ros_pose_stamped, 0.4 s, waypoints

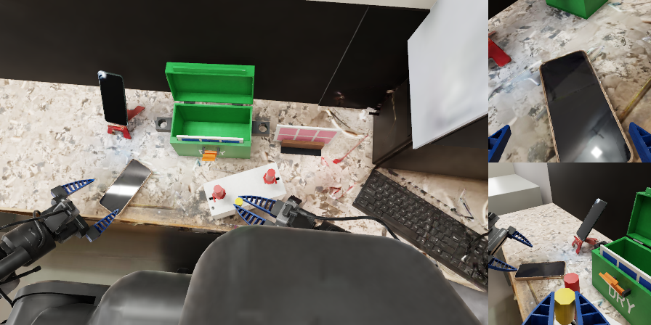R 214 29 242, 39 89 -22, 90 -42 -10, 16. L 224 410 56, 67 -53 -52, -69 -71 -17, 101. Camera 125 17 914, 26 2 -97, 8 -100 0
right_pose: {position: {x: 0.2135, y: 0.0292, z: 0.2420}, orientation: {x: -0.677, y: -0.391, z: -0.503, w: 0.367}}
right_gripper: {position: 0.0157}
left_pose: {position: {x: 0.2236, y: 0.4101, z: 0.0560}, orientation: {x: 0.793, y: -0.366, z: 0.474, w: 0.113}}
left_gripper: {position: 0.1006}

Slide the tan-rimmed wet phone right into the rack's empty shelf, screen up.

right_pose: {position: {x: 0.2135, y: 0.0292, z: 0.2421}, orientation: {x: -0.677, y: -0.391, z: -0.503, w: 0.367}}
right_gripper: {position: 0.0000}
left_pose: {position: {x: 0.1930, y: 0.4099, z: 0.0405}, orientation: {x: 0.828, y: -0.223, z: 0.497, w: 0.132}}
left_gripper: {position: 0.1009}
